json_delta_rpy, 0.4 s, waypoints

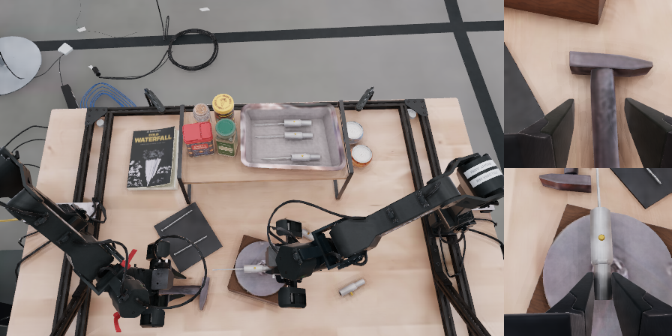R -115 -15 100, 2 59 -81, 100 -2 0, 12. L -142 200 40, 0 -68 -73, -100 2 -2, 36. Camera -296 31 1046, 42 -1 -91, -3 -100 0

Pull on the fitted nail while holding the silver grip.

{"right": {"rotation": {"roll": -0.1, "pitch": 0.0, "yaw": 0.0}, "grip": 0.00}, "left": {"position": {"x": 19.5, "y": -59.7, "z": 55.9}, "rotation": {"roll": 0.0, "pitch": 0.2, "yaw": 1.1}, "grip": 0.33}}
